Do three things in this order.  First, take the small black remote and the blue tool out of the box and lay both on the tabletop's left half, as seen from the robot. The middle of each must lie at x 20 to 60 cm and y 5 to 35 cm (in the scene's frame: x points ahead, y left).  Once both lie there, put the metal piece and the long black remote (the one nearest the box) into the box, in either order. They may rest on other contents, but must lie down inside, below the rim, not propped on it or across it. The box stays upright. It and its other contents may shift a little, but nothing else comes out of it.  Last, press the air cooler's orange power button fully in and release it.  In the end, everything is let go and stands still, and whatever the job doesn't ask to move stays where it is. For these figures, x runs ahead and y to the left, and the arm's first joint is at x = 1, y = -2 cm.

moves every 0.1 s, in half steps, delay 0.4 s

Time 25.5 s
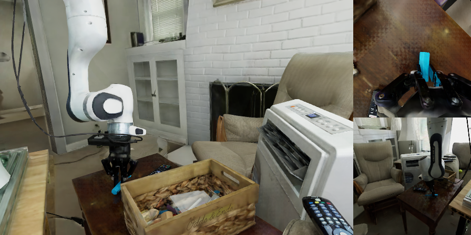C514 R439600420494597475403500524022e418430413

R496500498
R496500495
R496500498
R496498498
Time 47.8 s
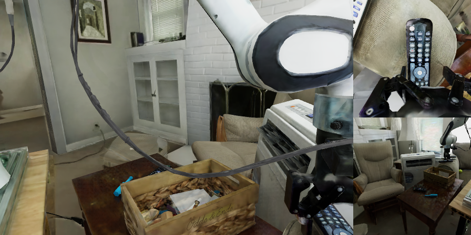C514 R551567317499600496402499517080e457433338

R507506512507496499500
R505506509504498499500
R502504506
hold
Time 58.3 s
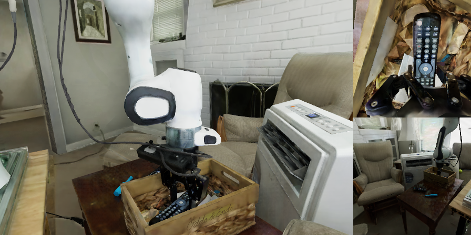C514 R494589375494600499421496562060e450424367

R494358499
R512340516500502500500
R526340530502504496500
R548356544505504493500
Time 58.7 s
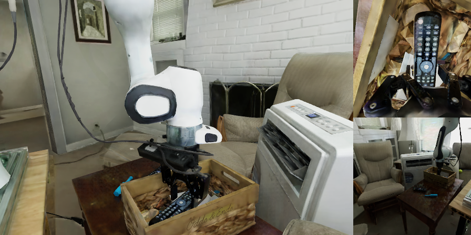C514 R495587375495600499422497562063e449422367

R559374552504506492500
R572388555504508492500
R582396558504508492500
R588400560504508492500
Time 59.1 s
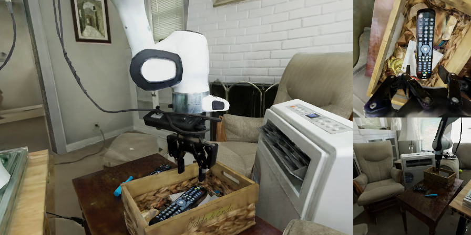C514 R502567378498600501423498563063e438410365

R590400559504510492500
R593400559504510492500
R593400559504510492500
R586416554502508493500
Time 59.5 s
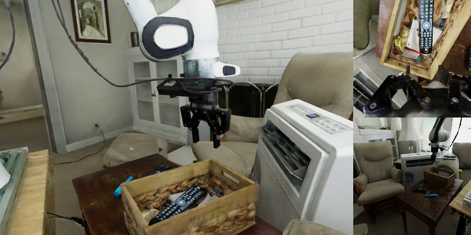C514 R514550388505600504425501566063e431405365

R580434549502508493500
R573450544502508493500
R552474530500506497500
R556492532501508494460
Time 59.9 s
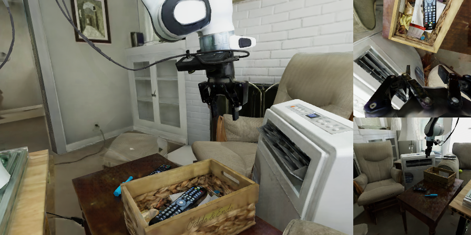C514 R529536398512599508429503571063e430404366

R565500537502508493460
R578504548503510490460
R567506539504508492460
R572512543504508489460
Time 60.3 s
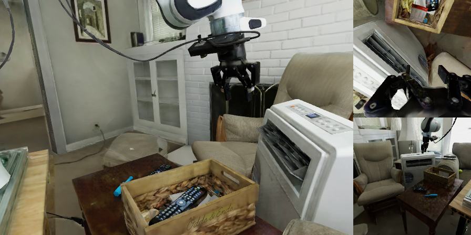C514 R539526404518598510433505574061e431405367

R579516545506510488471
R587516551506512485480
R569516542506508488491
R572518545506510488500
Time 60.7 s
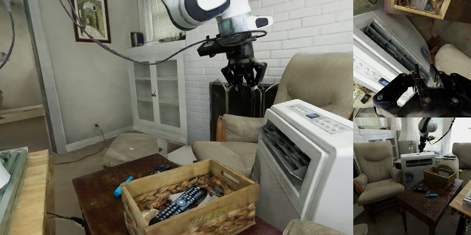C514 R547525410523597511436506577024e434408370

R578518548507510487500
R589516554509512485500
R572516545506510488500
R574518546506510488500
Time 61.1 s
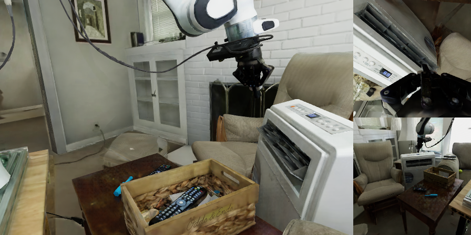C514 R557526416530595513440508580000e439414374

R580518549506512485500
R589516554508512484500
R572516545506510488500
R572518545504508486500
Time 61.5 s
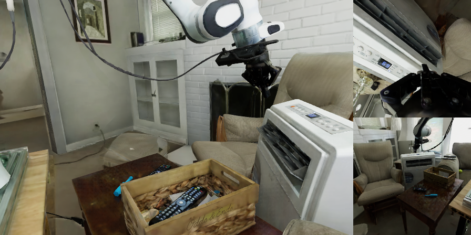C514 R567528422537592515445509583000e444421377

R572516543504510486500
R571514541504510486500
R564514539503508488500
R554514533503506490500
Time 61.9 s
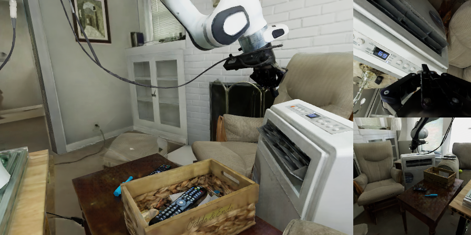C514 R576529429544589515451509586000e448429381

R546514530503504490500
R539512523502504493500
R533512520501504494500
R529510518501504494500
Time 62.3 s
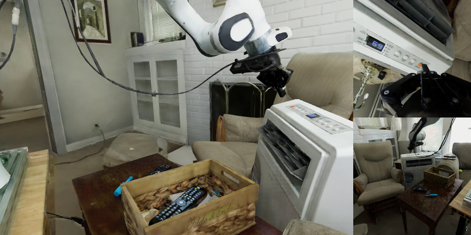C514 R585529434549586515455510589000e451437385

R525510516
R522510515500502497500
R520512515500502497500
R514512512
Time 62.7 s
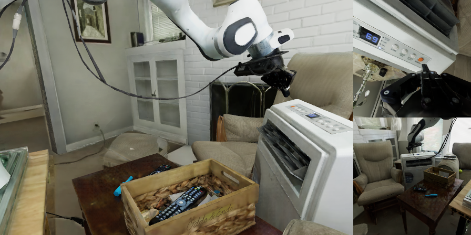C514 R590530437553583515458510590000e453443386

R509512508
R505510503
R502510503
R501508502
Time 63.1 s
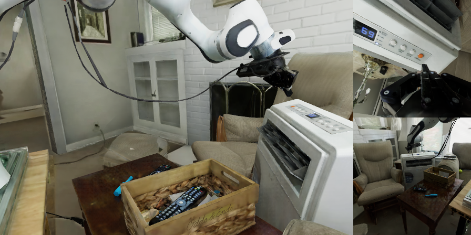C514 R592530438555582516459510591000e454447387

R500508503
R498508501
R498504501
hold
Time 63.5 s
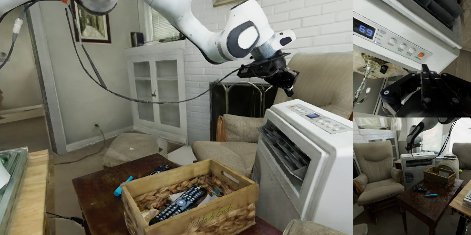C514 R593531439556582515459510591000e454448388

hold
hold
hold
hold
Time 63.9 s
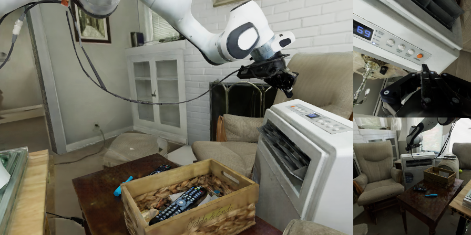C514 R593532440555582515460511591000e454450388

R503512495
R509522493500502500500
R514530492
R517528492
R516524495
R515520496
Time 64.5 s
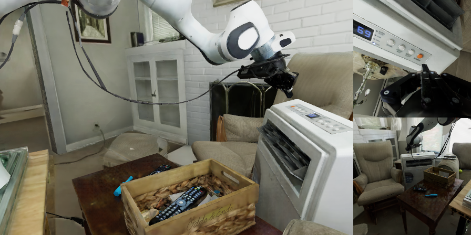C514 R593532439555582515460511591000e454450388

R515518496
R513518497
R512518496
R510514497
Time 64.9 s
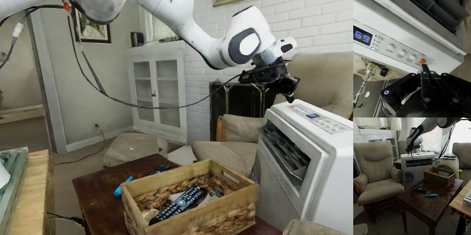C514 R594536438555582514460511591000e455454388

R509508498
R508504497
R505504496
R505504496
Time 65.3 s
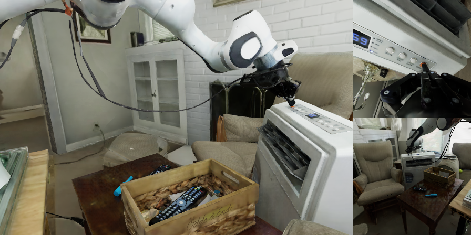C514 R595539438555582514460512591000e456456388

R505506496
R505506496
R503506498
R500506497
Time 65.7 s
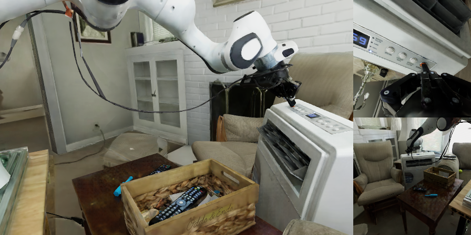C514 R596539438555582514460512591000e456457388

R499506498
R497506500
R497506500
R497506500
